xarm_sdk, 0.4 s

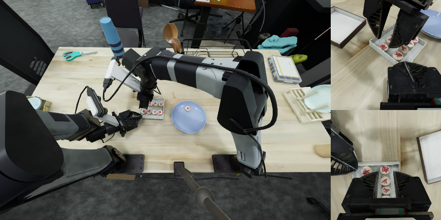R 282 165 40, 2 26 -96, 100 -4 1, 34. L 206 181 31, 52 -77 -37, -79 -60 14, 0. Camera 21 65 525, 40 -1 -92, 0 -100 2
right.set_servo_cartesian([282.3, 165.3, 40.4, 179.3, -15.3, 87.6])
right.set_gripper_position(309)
left.set_servo_cartesian([206.1, 180.7, 31.0, 159.6, -66.9, -34.0])
left.set_gripper_position(0)

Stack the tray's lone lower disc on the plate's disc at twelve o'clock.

right.set_servo_cartesian([279.5, 164.7, 19.0, 180.6, -13.3, 87.2])
right.set_gripper_position(298)
left.set_servo_cartesian([203.4, 181.5, 26.3, 161.9, -65.5, -36.1])
